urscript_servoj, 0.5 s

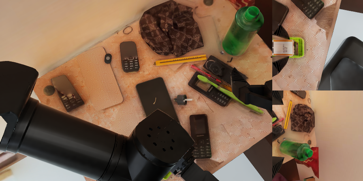R joints 23 -15 -14 -162 -39 79 -15, 369 -236 224, 82 9 -57, 13 -99 3, 94. L joints -82 12 -122 -123 5 58 -49, 233 -23 35, 0 0 -100, -56 83 0, 33. Camera 153 52 850, 31 -7 -95, -21 -98 0
servoj([0.3985, -0.2656, -0.2491, -2.8194, -0.6738, 1.3778, -0.2680]) # right
rq_move(0) # right
servoj([-1.4352, 0.2084, -2.1358, -2.1468, 0.0897, 1.0125, -0.8554]) # left
rq_move(165) # left

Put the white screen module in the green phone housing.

servoj([-1.3778, 0.2155, -2.1397, -2.1099, 0.0033, 0.9987, -0.8916]) # left
rq_move(133) # left
